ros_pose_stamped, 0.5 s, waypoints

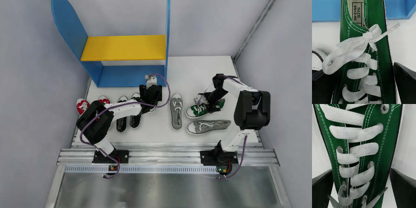R 301 -286 30, -12 34 -93, 96 29 -1, 77. L 373 75 91, 87 0 -50, -1 -100 -1, 79. Camera -110 24 859, 47 3 -88, 0 -100 -3
right_pose: {position: {x: 0.3006, y: -0.2858, z: 0.0303}, orientation: {x: -0.586, y: -0.789, z: -0.105, w: 0.151}}
right_gripper: {position: 0.0771}
left_pose: {position: {x: 0.3731, y: 0.0752, z: 0.0907}, orientation: {x: -0.865, y: 0.006, z: -0.502, w: 0.001}}
left_gripper: {position: 0.0790}

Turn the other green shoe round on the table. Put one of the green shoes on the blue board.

right_pose: {position: {x: 0.2737, y: -0.2741, z: 0.0567}, orientation: {x: -0.582, y: -0.780, z: -0.095, w: 0.210}}
right_gripper: {position: 0.0862}
left_pose: {position: {x: 0.3730, y: 0.0753, z: 0.0907}, orientation: {x: -0.865, y: 0.006, z: -0.502, w: 0.001}}
left_gripper: {position: 0.0377}
